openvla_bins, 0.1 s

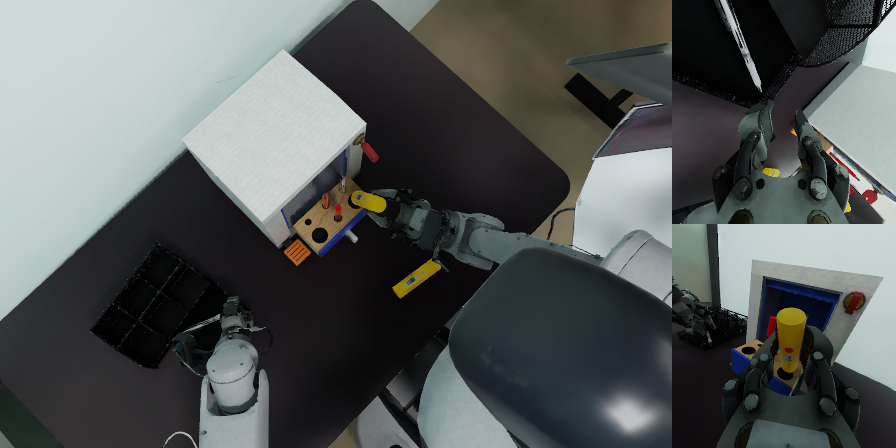R 69 -41 1147, -91 -31 -27, 33 -94 -5, 32. L -209 172 1237, -16 -39 91, -19 -89 -41, 26. Camera 1334, 0 -19 -98

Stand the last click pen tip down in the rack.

128 128 128 128 128 128 54 122 132 130 114 129 122 57
